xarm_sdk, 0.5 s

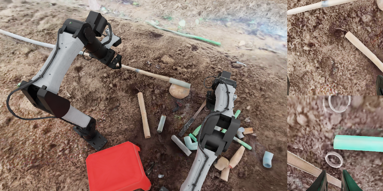R 513 -161 423, 20 0 -98, -85 -49 -17, 19. L 272 308 669, 44 -2 -90, 2 -100 3, 98. Camera -76 -145 1186, 45 35 -82, 61 -80 0
right.set_servo_cartesian([512.9, -161.0, 423.3, -170.1, -5.7, -60.9])
right.set_gripper_position(165)
left.set_servo_cartesian([271.8, 308.1, 668.8, 178.3, -26.0, 1.9])
left.set_gripper_position(850)

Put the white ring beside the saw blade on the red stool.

right.set_servo_cartesian([511.2, -159.8, 403.3, -172.1, -4.8, -60.3])
right.set_gripper_position(158)
left.set_servo_cartesian([271.9, 308.1, 669.0, 178.3, -26.0, 1.9])
